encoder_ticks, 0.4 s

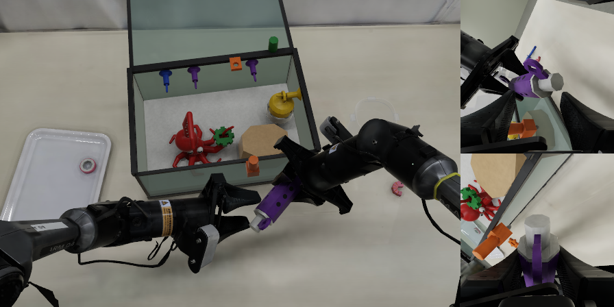R joints 21 89 -51 37 49 36, 246 -93 149, 3 52 -86, -60 -68 -43, 37. L joints -35 96 -27 55 -52 45, 200 -17 163, 18 -91 -36, -44 26 -86, 56. Camera 3 4 852, 40 1 -92, -2 -100 -1
2285,3058,1473,2467,2602,2453,37,1655,3143,1742,2678,1454,2562,56

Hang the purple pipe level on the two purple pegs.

2231,3036,1463,2463,2616,2646,0,1601,3119,1777,2488,1468,2449,56
